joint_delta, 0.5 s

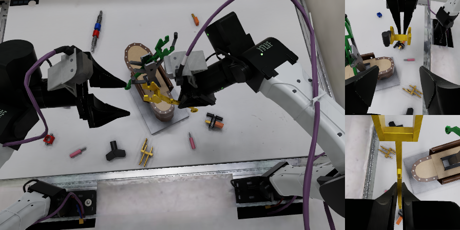R joints 30 80 74 -56 -50 -51, 207 -57 218, -12 81 -57, 99 10 -7, 6. L joints -22 61 58 -23 60 17, 201 70 292, 10 -97 -22, -99 -12 8, 68. Camera -30 -28 804, 33 -1 -94, -7 -100 -1

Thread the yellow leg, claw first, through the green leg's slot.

R506521490527464497494 L496499499502498496501
